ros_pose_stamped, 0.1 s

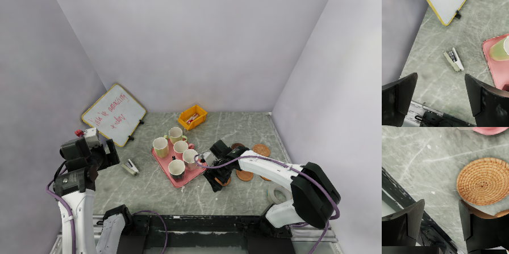R 172 -107 68, -1 37 -93, 81 -55 -22, 63. L 209 385 244, 76 28 -58, 35 -94 0, 87. Camera -120 8 816, 66 2 -75, 1 -100 -1
right_pose: {position: {x: 0.1719, y: -0.1067, z: 0.0679}, orientation: {x: -0.875, y: -0.446, z: -0.082, w: 0.168}}
right_gripper: {position: 0.0633}
left_pose: {position: {x: 0.2090, y: 0.3851, z: 0.2442}, orientation: {x: -0.875, y: -0.156, z: -0.452, w: 0.081}}
left_gripper: {position: 0.0866}

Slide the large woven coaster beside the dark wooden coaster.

right_pose: {position: {x: 0.1608, y: -0.1194, z: 0.0622}, orientation: {x: -0.934, y: -0.324, z: -0.057, w: 0.136}}
right_gripper: {position: 0.0690}
left_pose: {position: {x: 0.2090, y: 0.3854, z: 0.2440}, orientation: {x: -0.875, y: -0.156, z: -0.451, w: 0.082}}
